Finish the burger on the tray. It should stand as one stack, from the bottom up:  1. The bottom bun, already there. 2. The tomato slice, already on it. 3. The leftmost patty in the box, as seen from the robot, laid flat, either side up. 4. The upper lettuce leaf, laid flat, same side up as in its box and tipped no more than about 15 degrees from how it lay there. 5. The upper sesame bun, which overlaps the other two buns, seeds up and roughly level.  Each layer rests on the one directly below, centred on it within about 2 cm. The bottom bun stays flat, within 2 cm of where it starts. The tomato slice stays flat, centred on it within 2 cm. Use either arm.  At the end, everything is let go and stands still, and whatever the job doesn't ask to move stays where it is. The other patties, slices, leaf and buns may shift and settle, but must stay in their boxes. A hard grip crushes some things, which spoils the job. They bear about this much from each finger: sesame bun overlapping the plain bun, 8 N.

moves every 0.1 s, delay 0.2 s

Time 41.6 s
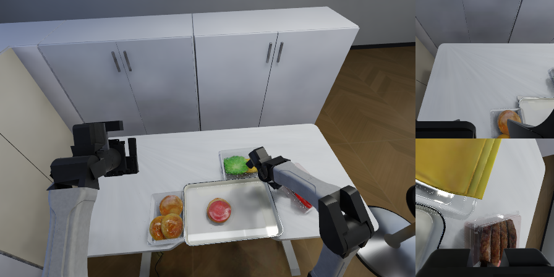C547 R577693365551574544566433535009 L431635348496568573600498507074

R490488501503500501500
R490488502504500501500
R490489503504500501500
R491489503504500501500
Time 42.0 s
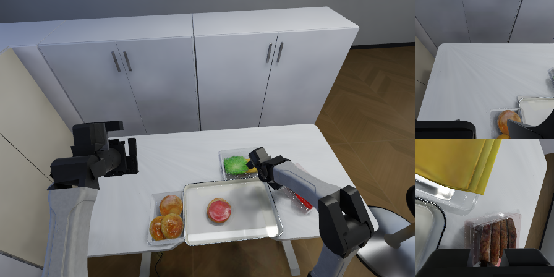C547 R577693364552574543566434535009 L431635348496568573600498507074

R491489503504500501500
R491489503503499501500
R492490503503500501500
R495493503
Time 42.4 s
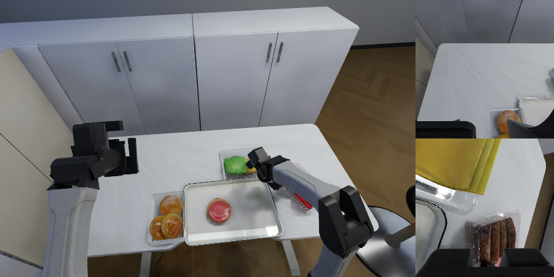C547 R575692365551574544566433534009 L431635348496568573600498507074

R498496503
R500498502
R500498501
hold
